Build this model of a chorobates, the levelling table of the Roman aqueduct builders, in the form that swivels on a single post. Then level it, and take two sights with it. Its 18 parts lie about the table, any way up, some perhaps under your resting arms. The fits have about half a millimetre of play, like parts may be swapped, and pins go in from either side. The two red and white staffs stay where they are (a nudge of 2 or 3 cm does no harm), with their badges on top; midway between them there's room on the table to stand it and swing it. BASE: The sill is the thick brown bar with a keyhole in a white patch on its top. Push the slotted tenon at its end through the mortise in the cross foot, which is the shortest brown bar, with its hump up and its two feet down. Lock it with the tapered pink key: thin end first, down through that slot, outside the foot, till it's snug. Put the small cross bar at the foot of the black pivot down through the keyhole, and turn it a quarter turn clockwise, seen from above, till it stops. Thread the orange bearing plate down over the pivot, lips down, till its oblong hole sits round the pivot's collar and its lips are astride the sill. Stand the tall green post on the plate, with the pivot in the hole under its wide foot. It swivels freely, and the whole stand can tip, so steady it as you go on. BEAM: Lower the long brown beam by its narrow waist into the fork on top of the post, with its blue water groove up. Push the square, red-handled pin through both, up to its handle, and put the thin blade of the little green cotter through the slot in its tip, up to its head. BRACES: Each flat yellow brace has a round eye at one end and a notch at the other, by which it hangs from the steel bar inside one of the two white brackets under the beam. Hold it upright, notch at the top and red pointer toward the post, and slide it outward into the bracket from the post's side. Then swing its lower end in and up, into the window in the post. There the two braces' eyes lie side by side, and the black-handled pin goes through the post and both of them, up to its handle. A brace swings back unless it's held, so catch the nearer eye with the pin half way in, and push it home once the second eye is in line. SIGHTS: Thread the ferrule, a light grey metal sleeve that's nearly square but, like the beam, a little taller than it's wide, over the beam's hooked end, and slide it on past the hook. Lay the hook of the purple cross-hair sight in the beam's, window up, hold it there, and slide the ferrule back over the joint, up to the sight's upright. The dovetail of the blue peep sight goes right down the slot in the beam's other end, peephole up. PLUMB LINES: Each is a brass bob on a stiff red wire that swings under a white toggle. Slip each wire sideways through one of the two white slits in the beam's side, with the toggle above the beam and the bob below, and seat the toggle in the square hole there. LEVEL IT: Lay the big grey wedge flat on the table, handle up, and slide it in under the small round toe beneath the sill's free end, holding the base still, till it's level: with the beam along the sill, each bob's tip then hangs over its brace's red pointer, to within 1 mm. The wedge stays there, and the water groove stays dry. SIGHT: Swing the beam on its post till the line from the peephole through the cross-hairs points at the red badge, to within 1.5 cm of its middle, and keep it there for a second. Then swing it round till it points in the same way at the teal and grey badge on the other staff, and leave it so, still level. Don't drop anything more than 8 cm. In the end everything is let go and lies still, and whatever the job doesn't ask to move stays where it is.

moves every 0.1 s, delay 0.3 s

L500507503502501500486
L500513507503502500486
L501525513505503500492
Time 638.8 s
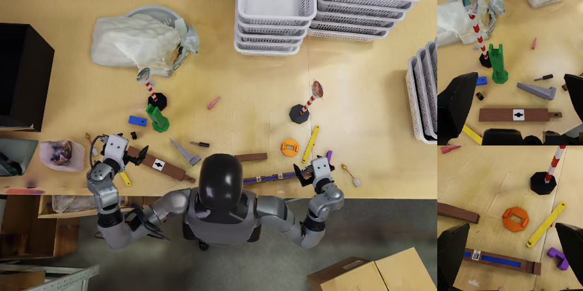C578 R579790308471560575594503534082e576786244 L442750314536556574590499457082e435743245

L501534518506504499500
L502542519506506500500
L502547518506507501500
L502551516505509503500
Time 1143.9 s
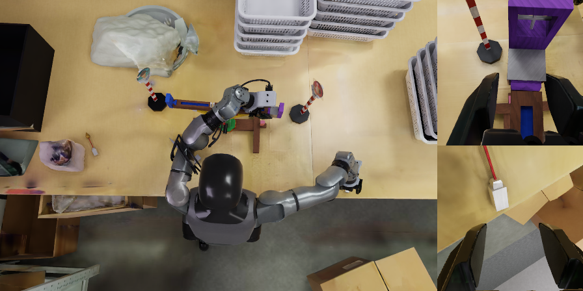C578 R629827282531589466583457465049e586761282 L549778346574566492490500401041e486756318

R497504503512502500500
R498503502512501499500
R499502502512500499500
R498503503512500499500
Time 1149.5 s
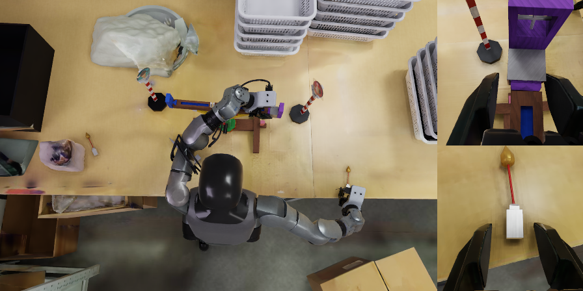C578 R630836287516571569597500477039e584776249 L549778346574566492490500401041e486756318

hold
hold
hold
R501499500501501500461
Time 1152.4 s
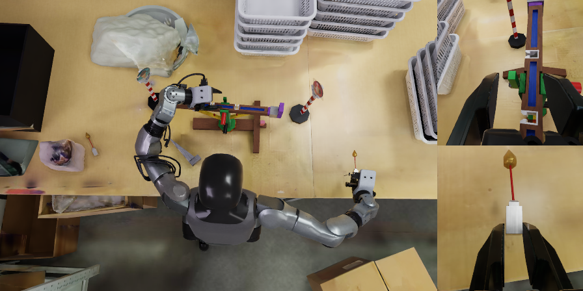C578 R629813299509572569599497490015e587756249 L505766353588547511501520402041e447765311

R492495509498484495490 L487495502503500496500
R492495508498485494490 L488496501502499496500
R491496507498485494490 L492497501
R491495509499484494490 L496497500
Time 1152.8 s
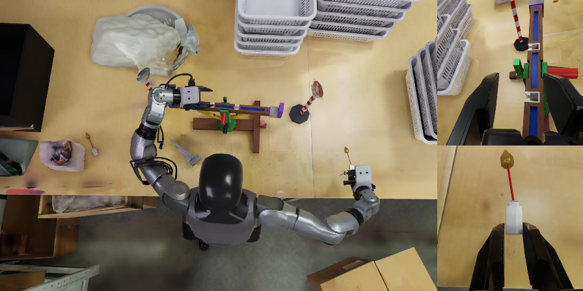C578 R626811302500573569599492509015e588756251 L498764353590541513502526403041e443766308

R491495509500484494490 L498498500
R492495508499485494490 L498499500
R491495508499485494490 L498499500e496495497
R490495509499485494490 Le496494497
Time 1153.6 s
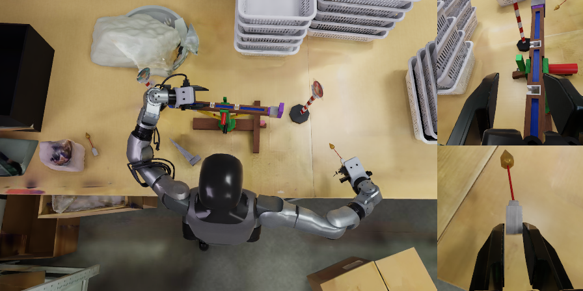C578 R618809308484575564588481544015e589757255 L496763353591539514503527404041e441765306

R490494509501484493490
R490495508501485493490
R490495507501485493490
R489494508501485494490
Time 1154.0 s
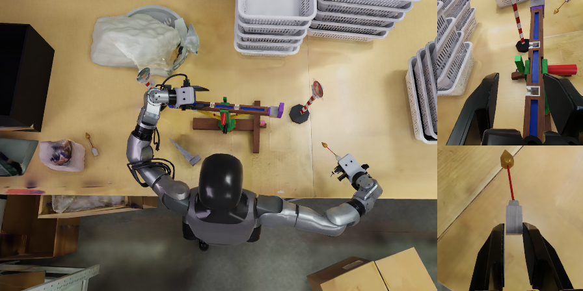C578 R614807311477576561577476559015e589757257 L496763353591538514503527404041e441765306

R489493509502484494490
R489493508502485493490
R489494507502485493490
R487495507501485494490
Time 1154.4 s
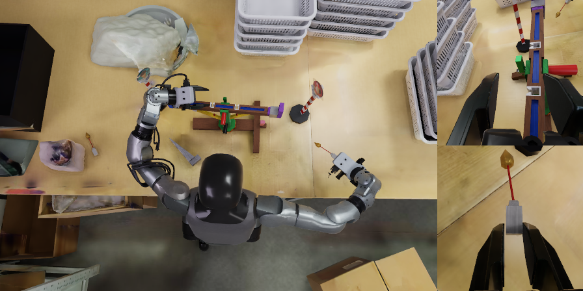C578 R610805314471577557563470572015e589758259 L496763353592538514503527404041e441765306

R487493510503484494490
R488495507502485494490
R488494508503485494490 Le498495498
R487495507503486494490 Le498495498
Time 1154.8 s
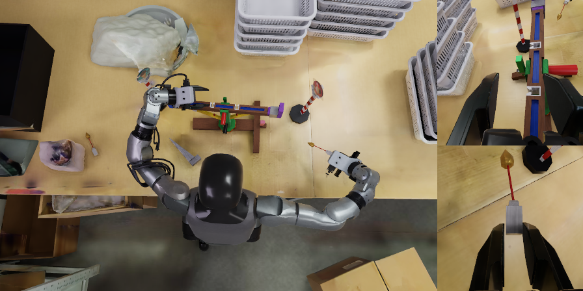C578 R605803316466578553546464581015e589758261 L496763353592538514503527404041e441765306

R486494508504486494490
R485494508503485494490 L502502499
R485490511505485494490
R485491509504485493490
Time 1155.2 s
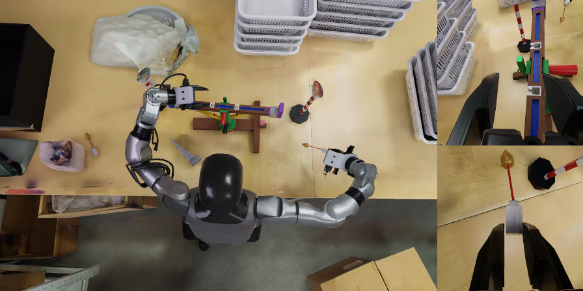C578 R601802318462579549529460587015e590759263 L496763353591538514504527404041e440764306

R485493507504485493490
R484491509505485494490
R484490510506485494490
R484491508506485494490
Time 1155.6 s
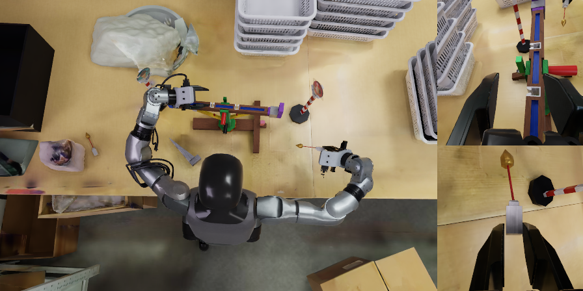C578 R596801320459580545511455589015e590759264 L496763353592538514504527404041e440764306

R483492507506485494490
R482490509506485494490
R481489510507485494490
R482489509507485494490
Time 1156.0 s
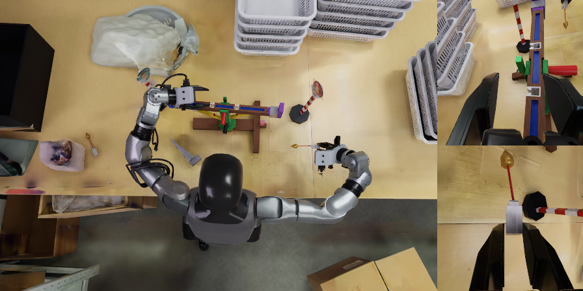C578 R591798323457580542492450587015e590758266 L496763353592538514504527404041e440764306

R488492506505491496490
R494493505504496498490
R498495504
R499493505503499500490
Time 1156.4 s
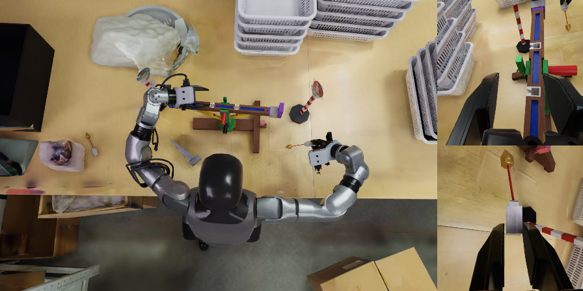C578 R585796325455580539475447581015e589758268 L496763353592538514504527404041e440764306

R500494505
R500494504
R499496503e500495501
R498495504e500494501
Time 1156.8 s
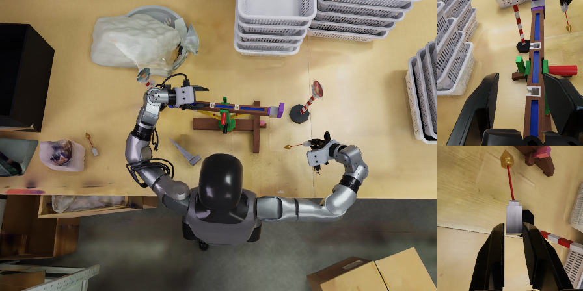C578 R584796325455581538472446579015e589758268 L496763353592538514504527404041e440764306

R498494504
R498494505
R499494505
R499494505
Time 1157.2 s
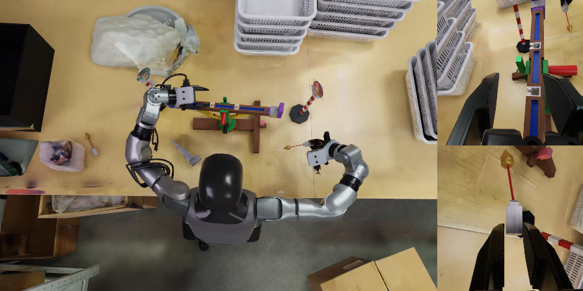C578 R584797324455581537471447580015e589757268 L496763353592538514504527404041e440764306

R499494504
R499494504
R499494504
R499493505
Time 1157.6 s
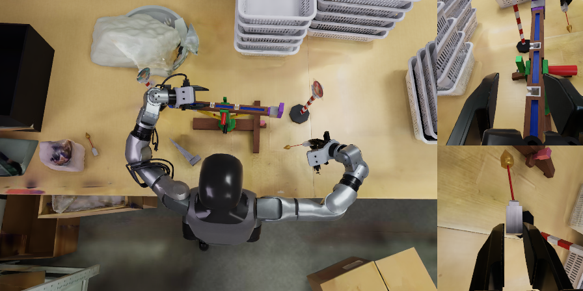C578 R584796325455581538471447579015e589757268 L496763353592538514504527404041e440764306

R499493505
R493491507505495498490
R486489508507491497490
R481487509508487495490
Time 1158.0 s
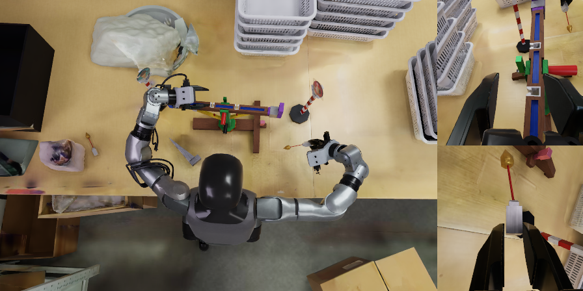C578 R584796324455581538471447579015e589757268 L496763353592538514504527404041e440764306

R480485510509486494490
R480485510510486494490
R480485509510486494490
R480484509510486494490
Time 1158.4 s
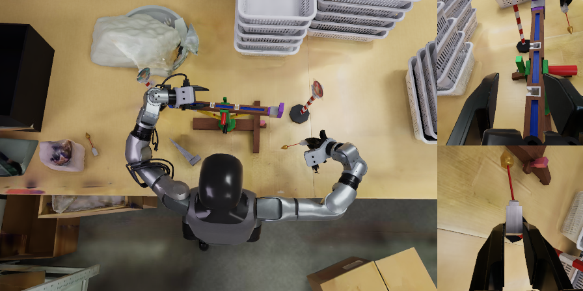C578 R580795326454580537462444574015e589757269 L496763353592538514504527404041e440764306

R479484509510487494490
R478485508510487494490
R477485508511487494490
R477482509512487494490
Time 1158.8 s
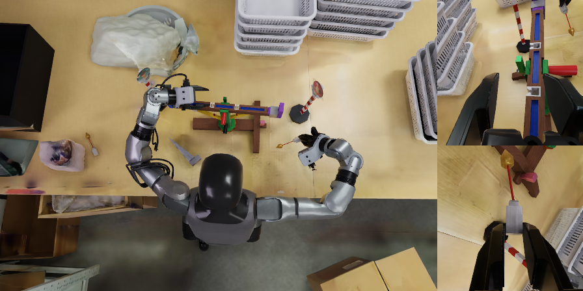C578 R573791328453581537447441561015e589756270 L496763353592538514504527404041e440764306

R477483508511488494490
R477482508512488495490
R477482507512488495490
R477481507512489494490
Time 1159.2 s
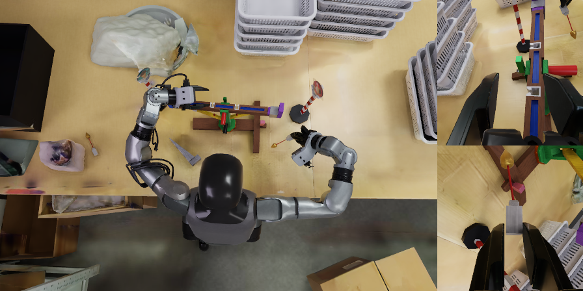C578 R566788329454581537433441546015e589756271 L496763353592538514504527404041e440764306

R477480507512489494490
R477481506512489493490
R477481506512490493490
R478483504511490493490
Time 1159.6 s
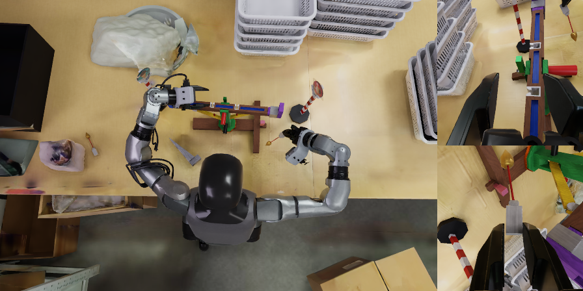C578 R559784330454580539424442528015e589756273 L496763353592538514504527404041e440764306

R478482505511491493490
R479481504511491492490
R479481504511491492490
R480481503511491492490
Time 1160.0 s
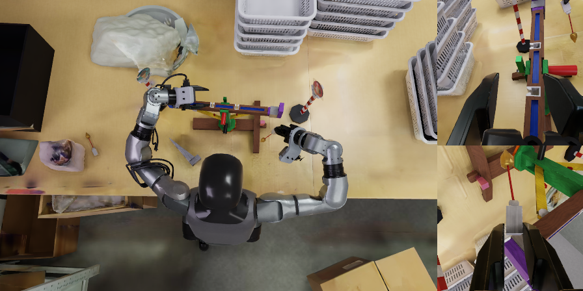C578 R551778332455578544416446511015e588755275 L496763353592538514504527404041e440764306

R481482504511492492490 Le498495499
R482481503511493491490 Le498495498
R482480503510493491490
R483479503510493490490
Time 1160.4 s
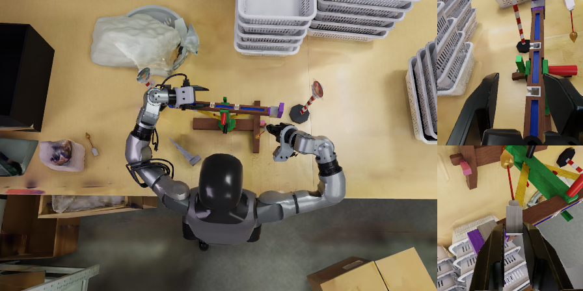C578 R544772333458577549411455493015e587753279 L496763353591538514504527404041e440764306

R482480502509493491490 L499498501
R484480502509494490490 L499498501
R484479502509494490490e490480512
R485477502509493490490e489477511
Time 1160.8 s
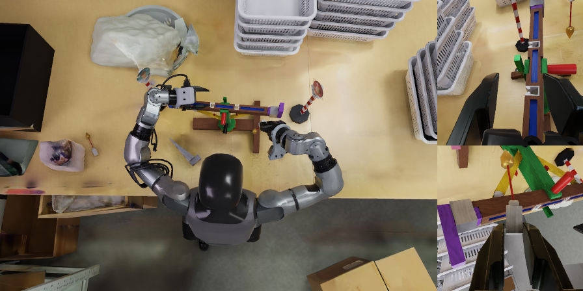C578 R538765334462575555408468479015e585750285 L496763353591538513503527404041e440763305

R487479503507494489490
R488480504507494489490
R488478504507494489490
R489479507507496489490e483476508
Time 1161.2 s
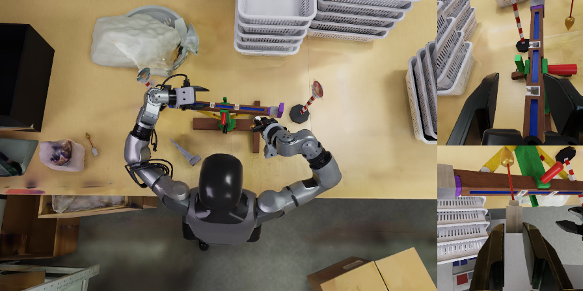C578 R532757334467572561407483468015e581744290 L496763353591538514503527404041e440763305

R489479509506498490490e482475506
R490485518505503492490
R490492526502507494490
R491494531503512497490
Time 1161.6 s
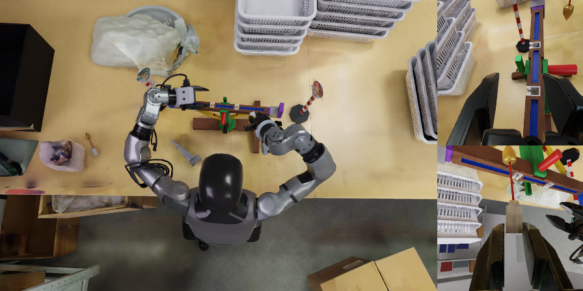C578 R528749335471571565408499460015e575738295 L496763353591538514503527404041e440763305

R491494533503515499490e477486509
R491497531503517500490e479486506
R490499529503518500490
R489507524502517500490
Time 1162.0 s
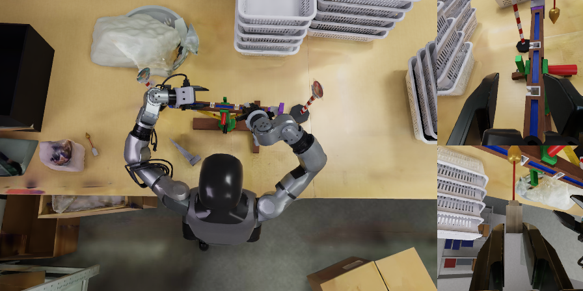C578 R524748343481572567406506467015e568734300 L496763353592538514503527404041e440763305

R488506521503517500490
R490509517504517500490e483493504
R490516514503516500490e484493503
R494525509501513499490
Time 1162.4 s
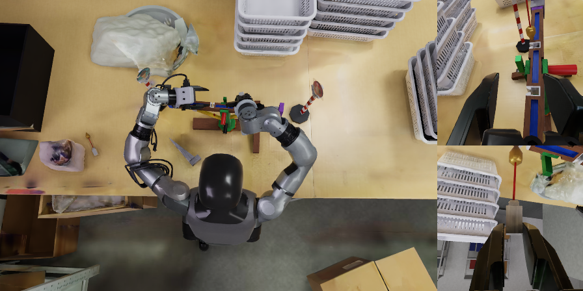C578 R520751352494572569401506485015e561732303 L496763353592538514503527404041e440763305

R495534506499509498490
R496538502497504498490
R496543499495501496490e497504504
R496545496492498495490e496501502
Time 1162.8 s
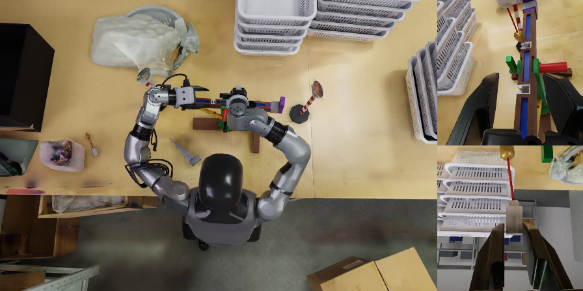C578 R518752358507566575400502507015e556730304 L496763353592538514503527404041e440763305

R498544494490498495484
R498535494491498497483
R496530492492496496484
R494509496499497498486
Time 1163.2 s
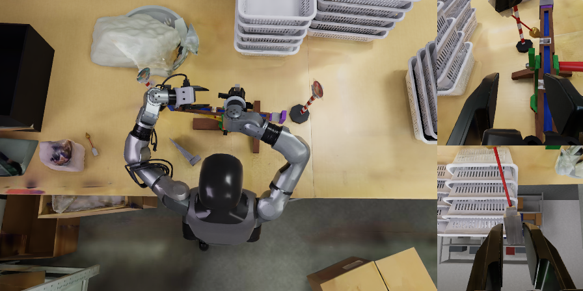C578 R518758360510563577401501512017e556730304 L496763353592538514503527404041e440763305

R495501499501498498486e496495498
R496499499501498498486e496494498
R496500499
R496500499
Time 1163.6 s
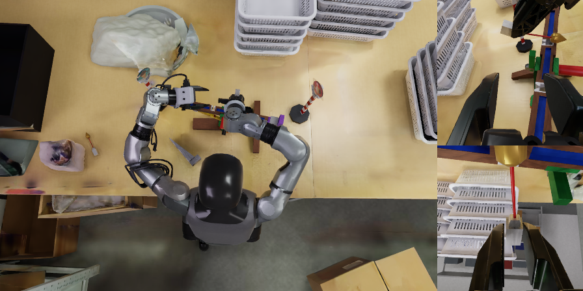C578 R518767358511570571401505510015e556732305 L496763353592538514503527404041e440763305

R496499499
R496499499
R496499499
R496499499
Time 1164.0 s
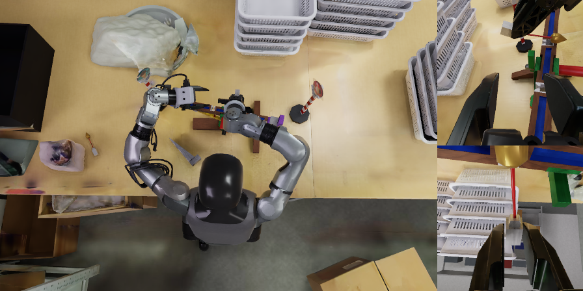C578 R518768358511569571401506510015e556731305 L496763353592538514503527404041e440763305

R496498499
R496498499
R496499499
R496499499
R497499499
R497498499
R497498499
R497499499
R497499499
R497498499
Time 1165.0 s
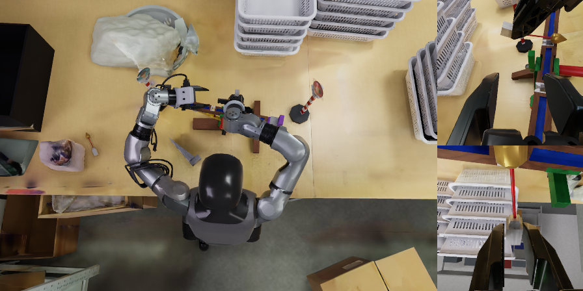C578 R518768358511569571401506509015e556731305 L496763353592538514503527404041e440763305

R497498499
R497499499
R497498499
R497498499
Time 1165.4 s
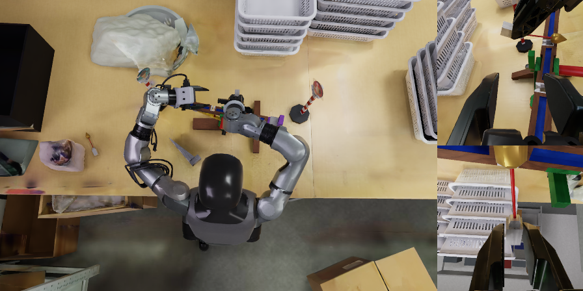C578 R518768358511569571401506509015e556731305 L496763353592538514503527404041e440763305

R497499499
R497499499
R497498499
R497494499
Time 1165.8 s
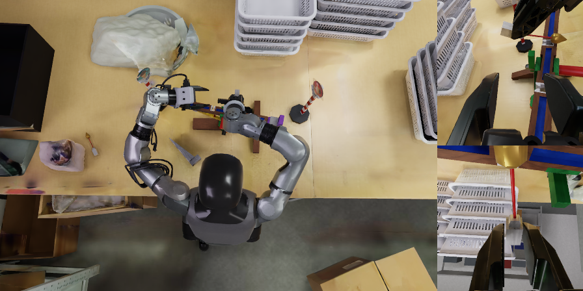C578 R518768358511570571401506509015e556731305 L496763353592538514503527404041e440763305

R497489499
R497484499
R497478502
R497476502503500501490
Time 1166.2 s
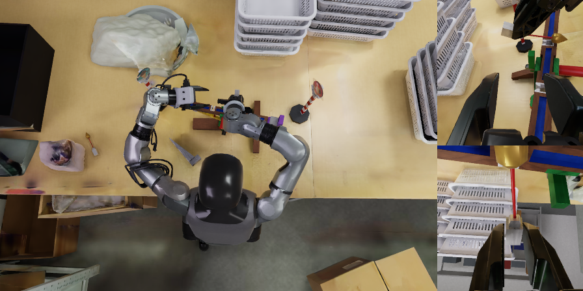C578 R518768357511570570401507508015e556731305 L496763353592538514503527404041e440763305

R497475502503500502490e494484490
R497476501503500501490e493483490
R499479501
R500481502
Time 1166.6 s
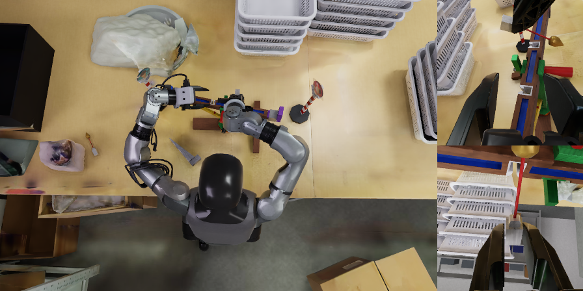C578 R518764357511571569401508508015e555729304 L496763353592538514503527404041e440763305

R498478502
R498482502503501501490
R498486501503501501490
R497489501503500501490
